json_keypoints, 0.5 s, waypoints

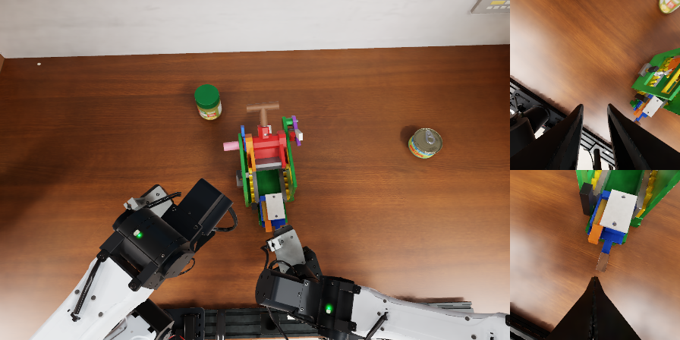R 142 -26 57, 53 23 -82, 39 -92 -1, 0. L 174 169 183, 27 14 -95, 64 -76 7, 31. Camera 67 31 785, 36 0 -93, -2 -100 -1
{"right": {"points": [77.9, -53.3, 155.2, 137.8, -16.9, 57.3, 145.5, -35.3, 57.2]}, "left": {"points": [141.0, 152.3, 297.5, 190.1, 149.4, 185.0, 157.3, 188.6, 181.4]}}

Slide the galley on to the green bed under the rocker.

{"right": {"points": [84.1, -53.1, 154.0, 144.1, -17.2, 56.0, 151.8, -35.7, 56.0]}, "left": {"points": [141.3, 152.4, 297.3, 190.7, 149.3, 184.9, 157.2, 189.1, 181.2]}}
